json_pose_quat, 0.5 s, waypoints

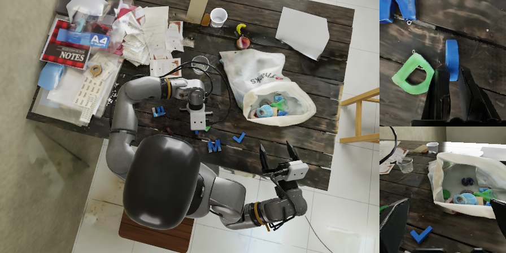R 168 -272 158, 89 39 -25, 39 -92 -7, 82. L 189 -16 36, -48 -16 -86, -32 95 0, 9. Camera 60 -26 800, 15 4 -99, 26 -97 0
{"right": {"position": [0.168, -0.272, 0.158], "rotation": [0.147, -0.779, -0.135, -0.594], "gripper": 0.082}, "left": {"position": [0.189, -0.016, 0.036], "rotation": [0.258, 0.160, -0.952, 0.041], "gripper": 0.009}}

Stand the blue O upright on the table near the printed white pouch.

{"right": {"position": [0.168, -0.272, 0.159]}, "left": {"position": [0.200, -0.014, 0.067], "rotation": [0.233, 0.207, -0.949, 0.038], "gripper": 0.000}}
